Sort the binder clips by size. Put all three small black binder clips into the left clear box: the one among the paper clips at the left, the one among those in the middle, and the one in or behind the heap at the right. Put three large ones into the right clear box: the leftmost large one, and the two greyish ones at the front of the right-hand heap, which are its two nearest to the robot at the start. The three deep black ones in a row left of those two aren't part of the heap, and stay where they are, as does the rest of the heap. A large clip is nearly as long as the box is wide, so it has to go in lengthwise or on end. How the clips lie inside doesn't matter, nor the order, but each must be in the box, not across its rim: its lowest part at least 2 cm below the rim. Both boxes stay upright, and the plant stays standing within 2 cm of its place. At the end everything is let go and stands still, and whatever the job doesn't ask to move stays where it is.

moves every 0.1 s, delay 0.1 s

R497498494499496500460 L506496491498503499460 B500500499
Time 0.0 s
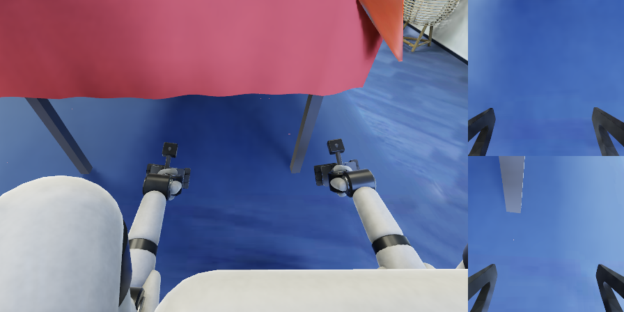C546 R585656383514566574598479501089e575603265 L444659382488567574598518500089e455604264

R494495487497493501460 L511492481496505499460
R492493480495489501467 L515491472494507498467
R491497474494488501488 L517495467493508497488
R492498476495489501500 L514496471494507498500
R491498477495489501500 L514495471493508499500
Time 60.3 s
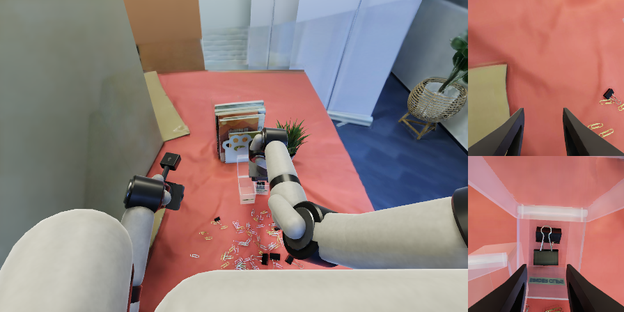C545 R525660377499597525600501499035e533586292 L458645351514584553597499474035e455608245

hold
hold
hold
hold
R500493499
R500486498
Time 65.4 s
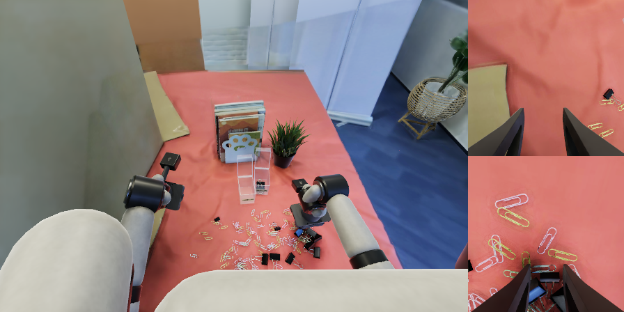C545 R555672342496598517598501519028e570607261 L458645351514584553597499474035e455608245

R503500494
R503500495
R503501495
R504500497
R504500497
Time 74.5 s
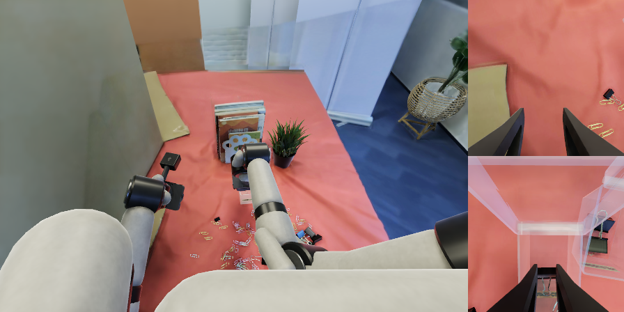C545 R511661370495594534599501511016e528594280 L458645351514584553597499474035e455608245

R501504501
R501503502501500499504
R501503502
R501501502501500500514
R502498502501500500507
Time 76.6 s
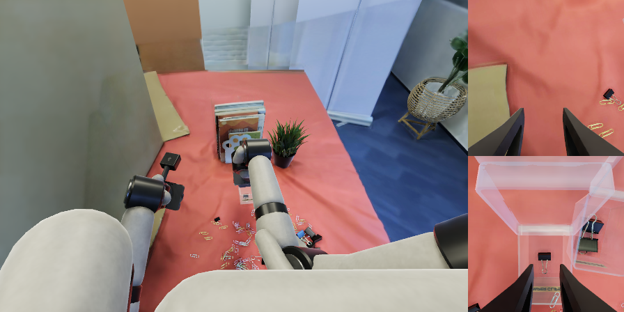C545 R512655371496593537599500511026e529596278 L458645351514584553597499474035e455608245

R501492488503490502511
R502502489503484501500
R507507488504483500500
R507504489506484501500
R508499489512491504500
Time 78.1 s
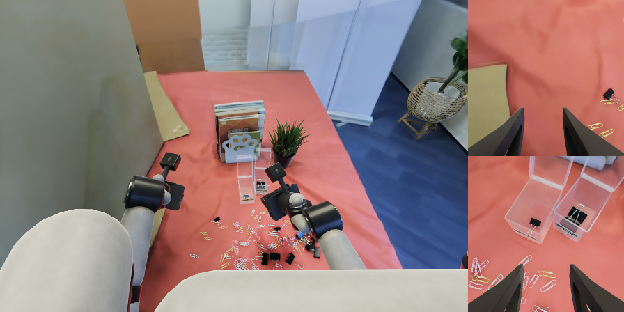C545 R528651352461568562584499554041e569610241 L458645351514584553597499474035e455608245

R523508472498485500500
R524508475498487499500
R522508473498487500500
R522507471499485501500
R525509473498487499500e531482485
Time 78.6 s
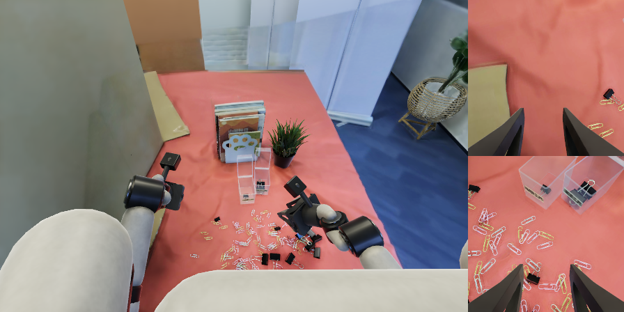C545 R539653342448568551570499572041e585605233 L458645351514584553597499474035e455608245

R522509472497487499500e529481487
R523506471498485500500
R524507474499487499500
R521509472498487500500
R524510470497486500500
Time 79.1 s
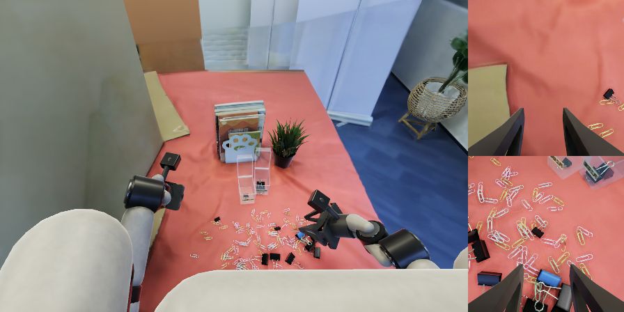C545 R551654331438568539551498586041e597597227 L458645351514584553597499474035e455608245

R525510473497488499500
R519511477498490500500
R515511480498491501500e512487499
R515511483497493500500e512488501
R510507489498496499500
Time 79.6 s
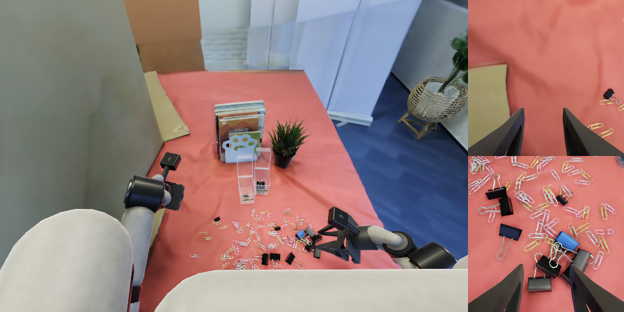C545 R561658322432569525534499594041e603591225 L458645351514584553597499474035e455608245

R505508494
R502511495
R502512497
R500510498
R501507501
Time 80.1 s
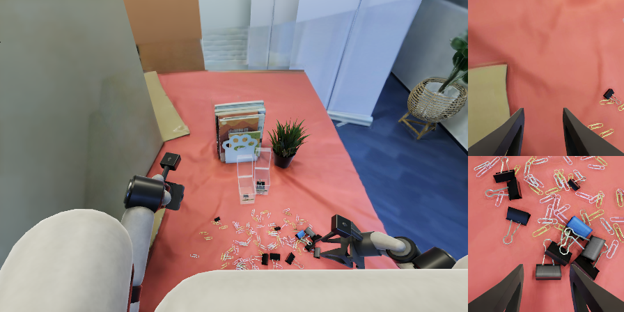C545 R562663319431569522531500595041e605590225 L458645351514584553597499474035e455608245

R501508500
R501509500
R502506500
R501502501e502498503
Re503497502
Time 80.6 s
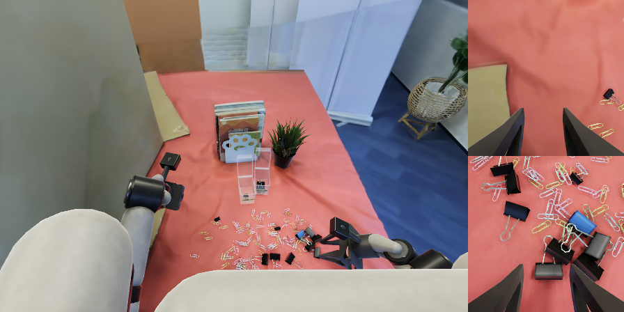C545 R562665319431569522531500595041e604591227 L458645351514584553597499474035e455608245

hold
hold
hold
hold
hold
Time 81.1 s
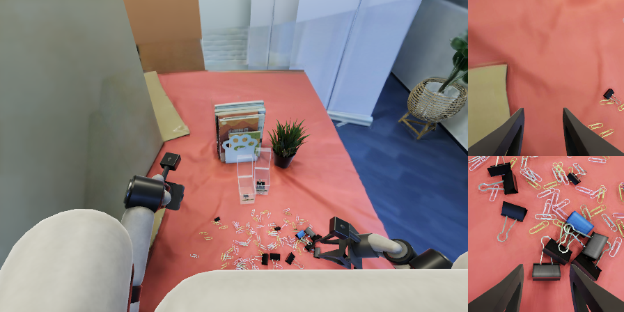C545 R562666319432569523531500595041e604591227 L458645351514584553597499474035e455608245

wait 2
R501504500500499500500
R501507500
R501507500
R500505501501498500500
R499503502
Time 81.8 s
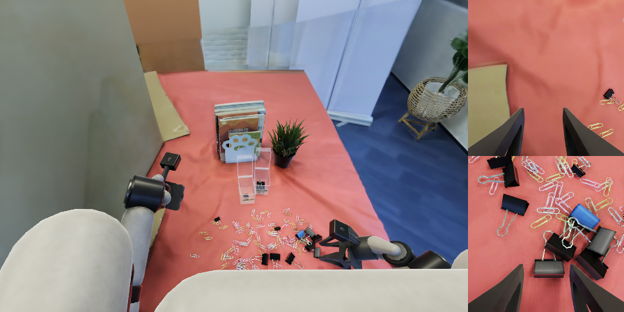C545 R563669318431569521530501595041e605591228 L458645351514584553597499474035e455608245

R500503502
R499504501
R499505500
R498503500
hold
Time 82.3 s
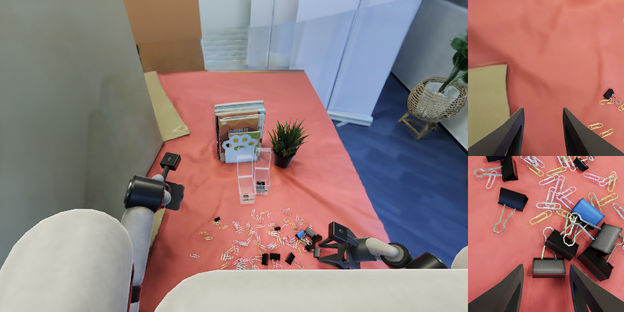C545 R563671318431569521529501596041e604592230 L458645351514584553597499474035e455608245

hold
hold
hold
hold
hold
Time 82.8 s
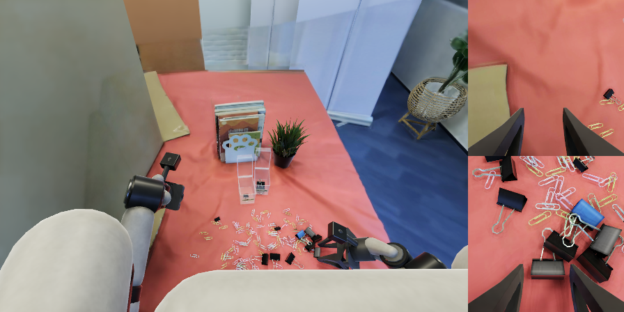C545 R563671319431569521529500596041e604592230 L458645351514584553597499474035e455608245

hold
R500499500500500500479
R500499500500500500479
R500499500500500500489
R500499500500500500493
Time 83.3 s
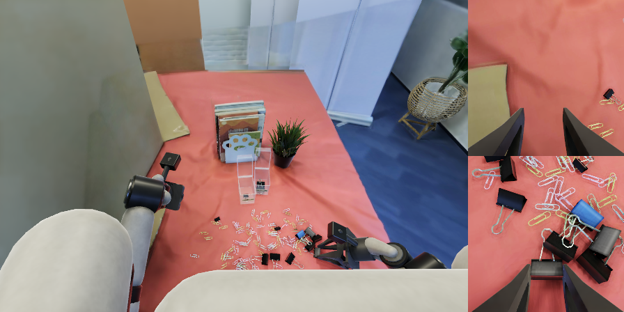C545 R563671319431569521529500596028e603592229 L458645351514584553597499474035e455608245

R500499500500500500493
R500499500500500500493
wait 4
R500498493
R500498486
R499489485499504500490
R500479490499508500490
R497469500499513499490
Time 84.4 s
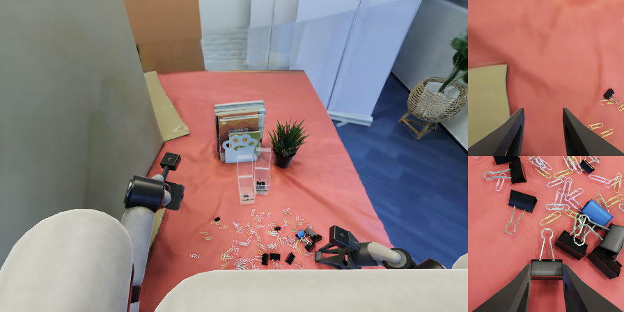C545 R562668316432569524532500595028e603591225 L458645351514584553597500474035e455608245

R493467504498517499490
R484475513495518500490e497499494
R481485522494519500490e497506512
R488491518497511499490
R488487524499510499490
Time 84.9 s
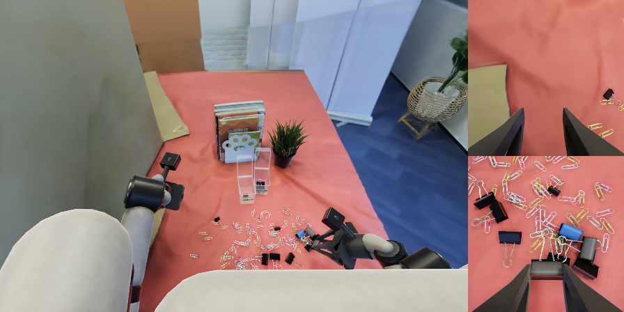C545 R557658321442573536557505582028e602591221 L458645351514584553597500474035e455608245

R485491527495515498490
R485490523497512499490
R488486528499512499490
R487490529496516497490e485515530
R485490523497511499490e488511526
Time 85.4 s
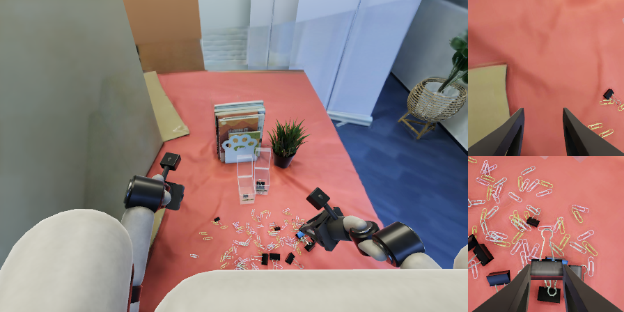C545 R550655332453577543573508567028e597597230 L458645351514584553597499474035e455608245

R489489526498512499490
R487493527495516498490
R484492521496512500490
R487488526498512499490
R488493527495515497490
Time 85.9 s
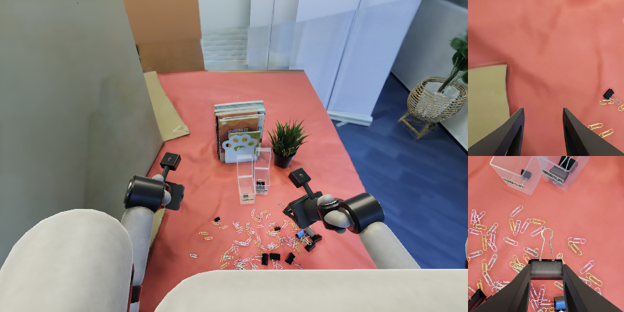C545 R542651343464580547586510550028e584605244 L458645351514584553597499474035e455608245

R483493521496511500490e469508527
R485488525497512500490
R485492525494515498490
R484492521496512499490
R481488523497504500490
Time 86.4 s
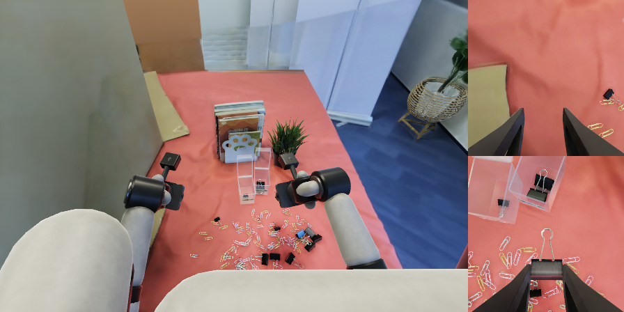C545 R536649355477585547596510528028e566608257 L458645351514584553597499474035e455608245

R485493524495501497490
R481491530495500497490
R486488521
R491491517497505498490
R491496517495510497490
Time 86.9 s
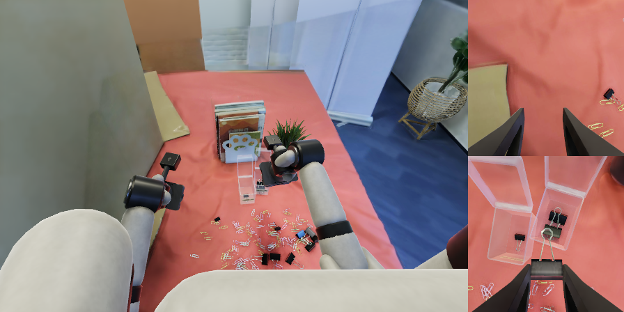C545 R528645367481588543597509525028e554604272 L458645351514584553597499474035e455608245

R488496517496515499490
R494491517499519500490
R497498516500517501490
R497508513498512501490e466484508
R502507509499507500490e475487506
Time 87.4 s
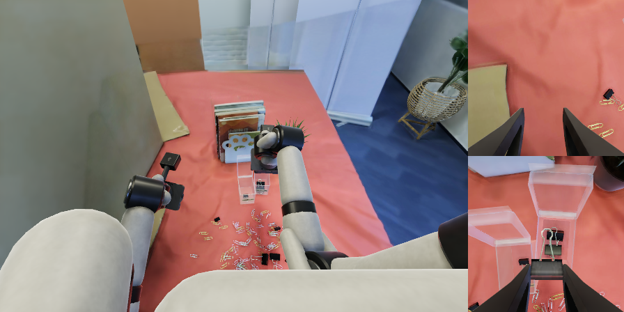C545 R525643376495590544600506500028e537598279 L458645351514584553597499474035e455608245

R496506504500503503490
R496509500
R500513497
R502514496
R502512497
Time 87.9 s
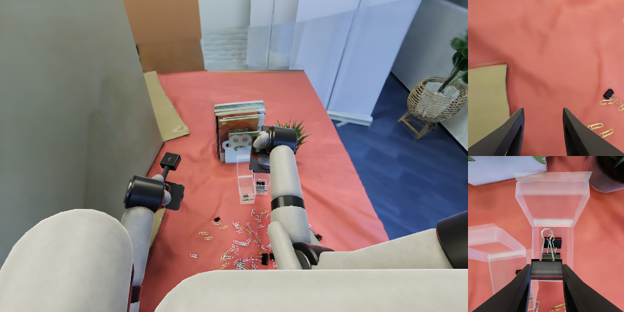C545 R524647379496590544600507495028e531596280 L458645351514584553597500474035e455608245

R502511497
R502511497e495498499
R502509497e494497499
R500506496
R498502498
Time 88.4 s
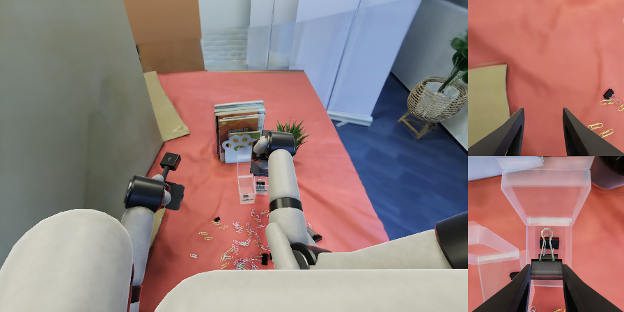C545 R525650378496590544600506495028e530596280 L458645351514584553597500474035e455608245

R500502498
R501502498
R501503498
R501502498
hold
hold
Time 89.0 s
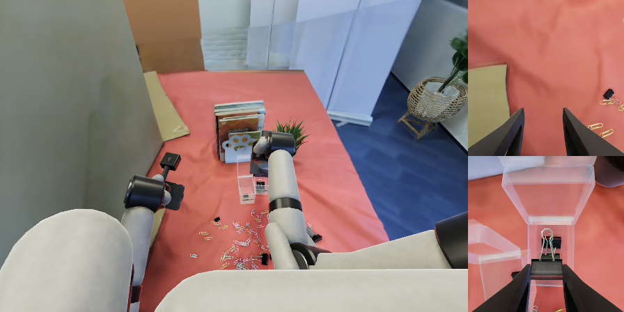C545 R525651378496590544600507495028e530596280 L458645351514584553597499474035e455608245

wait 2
R501503499
R501507498
R501512498
R500513498
R500511499
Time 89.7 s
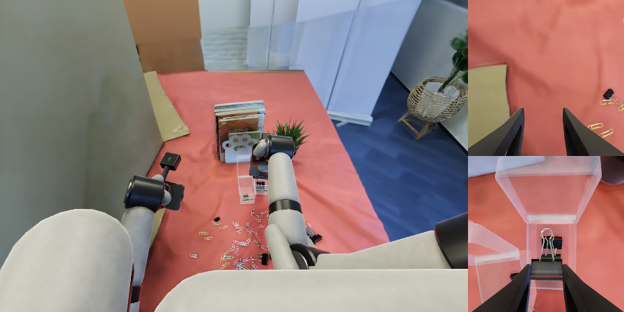C545 R525654378495590544600508495028e530596279 L458645351514584553597500474035e455608245

R500506500
R501505500
R501505501
R500507500
R500506500
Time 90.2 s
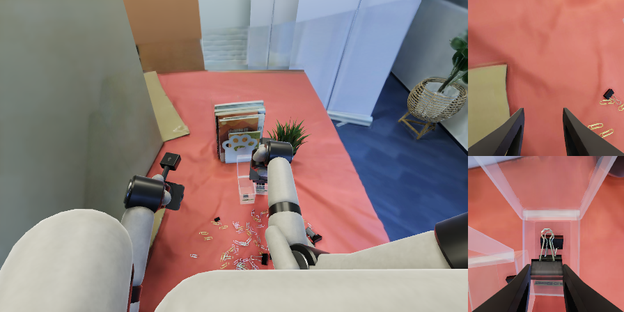C545 R525658377495590543600508495028e530596279 L458645351514584553597500474035e455608245

R501505500
R501503500500500500514
R501500501500500500507
hold
hold
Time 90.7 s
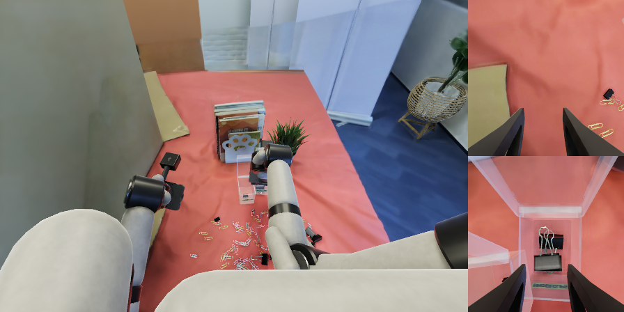C545 R525660377495590543600508494036e530596279 L458645351514584553597500474035e455608245

R500498501
R500498502
R500498501
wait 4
R500493498
R501486497
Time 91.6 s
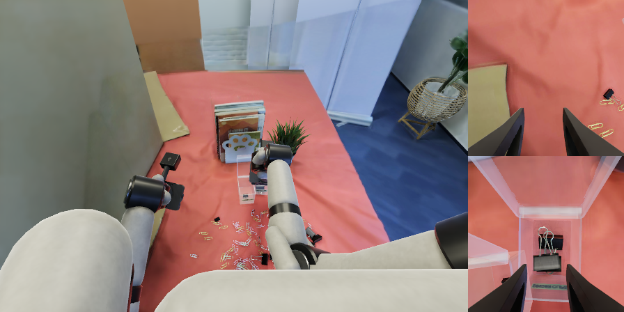C545 R525660377495590543600508494035e530596279 L458645351514584553597500474035e455608245

R501479494500499500494
R500479489499499500494
R500488487499492500500
R501497486499486499500
R504502485499483498500
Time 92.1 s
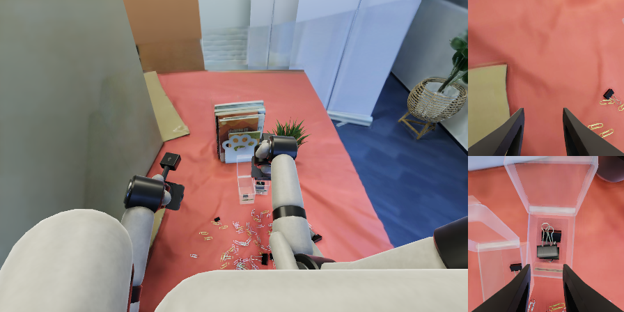C545 R525651374492590543600508502028e533599276 L458645351514584553597500474035e455608245

R505500486500482498500
R505497480501485498500
R508500471501489497500
R509506464500495498500
R509514458
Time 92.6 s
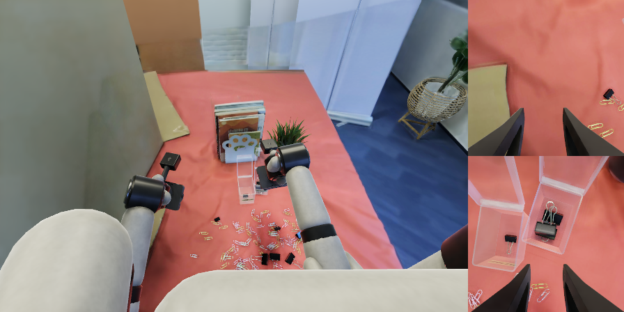C545 R528650366485589543597503525028e550605269 L458645351514584553597500474035e455608245

R509514459498501499500
R508513461499498498500
R509513463499496498500
R510513466499495498500
R504508478500497499500
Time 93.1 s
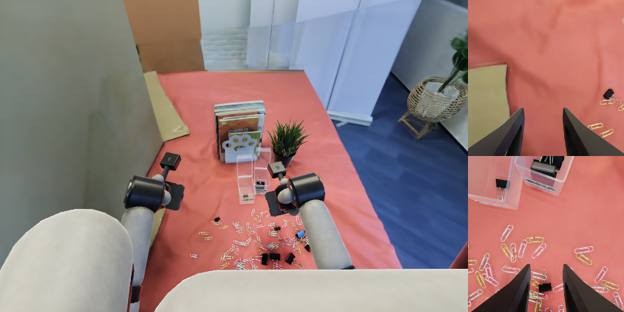C545 R534656348487590542596501528028e557610253 L458645351514584553597500474035e455608245

R500508484500496500500
R500509486500495500500
R501510485500495500500
R499508488499496501500
R497507494
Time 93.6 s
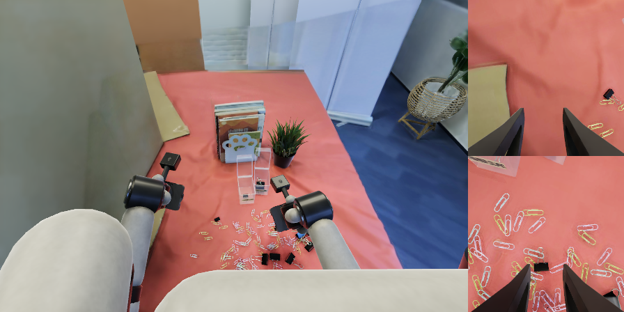C545 R536661341486590541594499534028e563611246 L458645351514584553597500474035e455608245

R497506499
R497507499
R497509498
R498508498
R499508498
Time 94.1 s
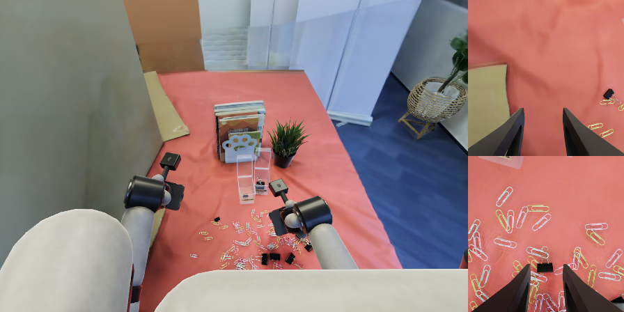C545 R535664340484590541593499537028e564611245 L458645351514584553597500474035e455608245

R499507498
R498504498
R498501499
hold
hold
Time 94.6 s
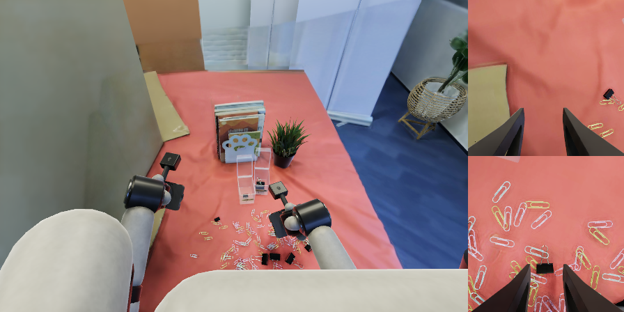C545 R535666340484590541593500537028e564611244 L458645351514584553597500474035e455608245

hold
hold
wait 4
R500502499500497500500
R500505498500494500500
R501504497500496499500
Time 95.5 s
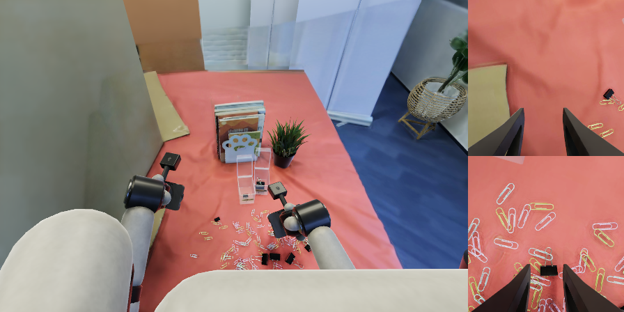C545 R534667340482590540592501538028e563611244 L458645351514584553597500474035e455608245

R502504499
R501504501501499499500
R501506500
R501503500
R502503501
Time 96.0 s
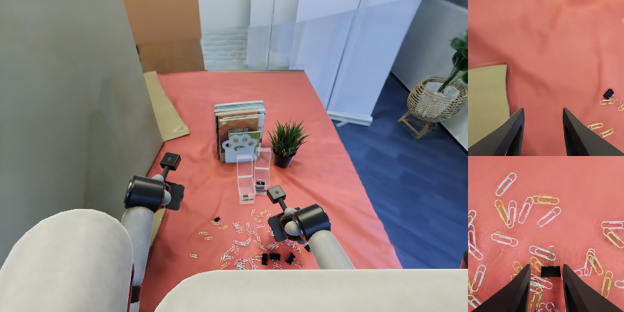C545 R534670339481590540591501541028e565611244 L458645351514584553597500474035e455608245

R502503501
R503502500
R503500500
R503500500
R503500500
R502500500
hold
R504500500
R506499499
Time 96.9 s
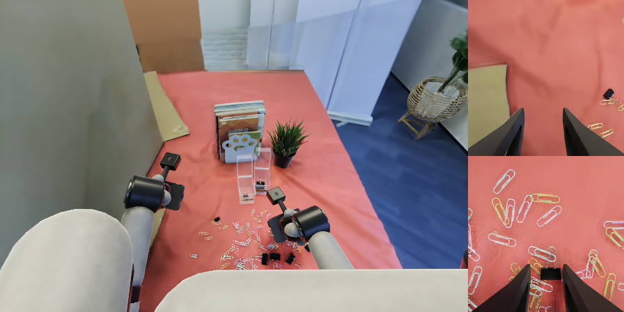C545 R534672339481590540591501541028e565611244 L458645351514584553597500474035e455608245

R505499500
R502499499
hold
hold
R500499499500499500480
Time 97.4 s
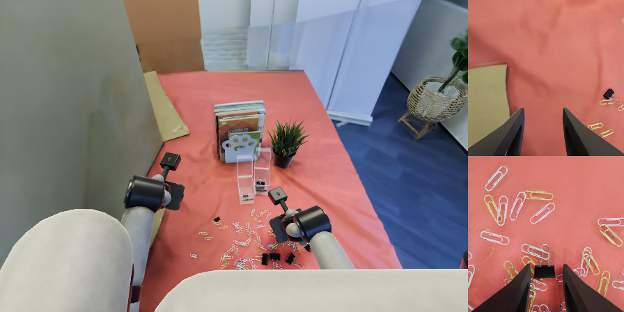C545 R536672339482590540591500541028e566611244 L458645351514584553597500474035e455608245

R500499499500499500480
R499499500500499501491
R499498500500500501493
R500498500500500500493
R500498500500500500493
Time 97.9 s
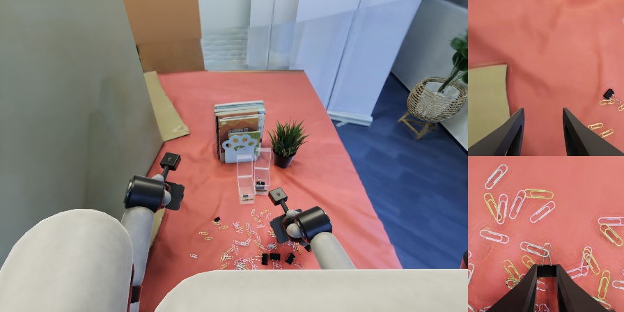C545 R536672339482590540591500541017e566610244 L458645351514584553597500474035e455608245

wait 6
R504495501
R508490502
R508478502499502500490
R506468502500503500490
R491462514500506500490
R481466521498508499490
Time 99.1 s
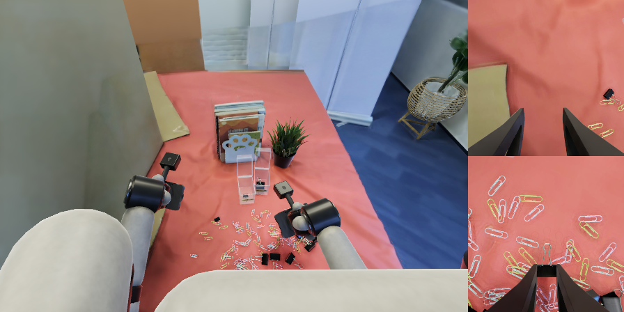C545 R539662339484590539593501537017e565610247 L458645351514584553597500474035e455608245

R471473529498507500490
R473480531499505499490
R475486527498504498490
R473486526498500499490
R474484527498497499490
